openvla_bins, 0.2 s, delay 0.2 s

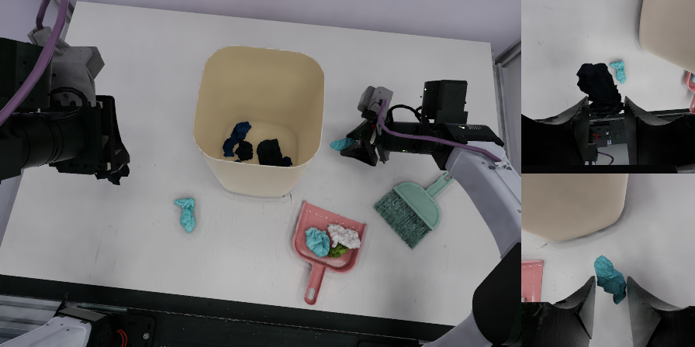R 189 -65 717, -80 -13 58, 39 -86 34, 35. L -226 -31 508, 14 -20 97, 99 6 -13, 41. Camera 746, 2 -28 -96

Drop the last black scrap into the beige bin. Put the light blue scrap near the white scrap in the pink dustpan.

124 142 125 127 128 128 78 140 123 116 140 133 134 95
